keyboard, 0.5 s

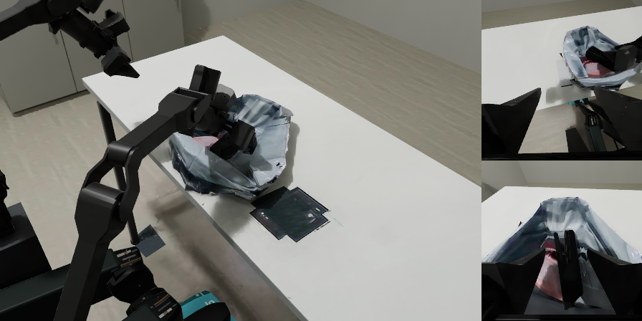R -33 634 893, 37 65 66, 82 11 -57, 67. L -278 521 998, 58 77 26, 41 -1 -91, 86. Camera 742, 0 64 77, 100 0 0

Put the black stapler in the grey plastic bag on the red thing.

R> a22 r94 s64 k4 l5
